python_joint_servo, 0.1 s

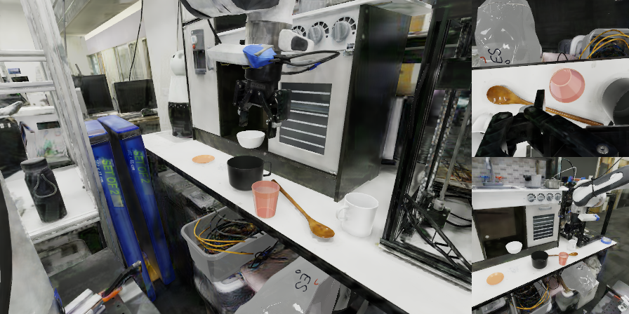R joints 2 -11 -6 -132 7 118 -2, 471 -9 248, -2 12 -99, 13 98 12, 88. Camera 63 -335 384, 67 65 -35, 69 -73 -3
arm.servo_j([0.032, -0.185, -0.105, -2.299, 0.123, 2.065, -0.027])
arm.gripper.move(0.088)

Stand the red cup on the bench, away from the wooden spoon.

arm.servo_j([0.057, -0.060, -0.068, -2.419, 0.061, 2.434, -0.037])
